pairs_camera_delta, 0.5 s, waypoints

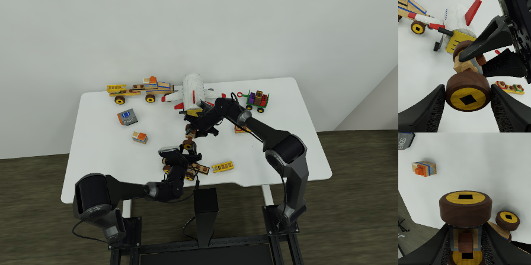R -30 2 958, -55 44 71, 82 41 39, 31. L -45 55 926, 22 -62 75, 89 -18 -42, 51. Camera 1007, -1 -50 -87

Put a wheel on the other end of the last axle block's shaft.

R: position x=+0 y=+0 z=-1 rotation rx=-0.1 ry=+0.0 rz=+0.2 grip=-31 | L: position x=+2 y=-9 z=+2 rotation rx=+0.1 ry=+0.2 rz=-0.4 grip=-41
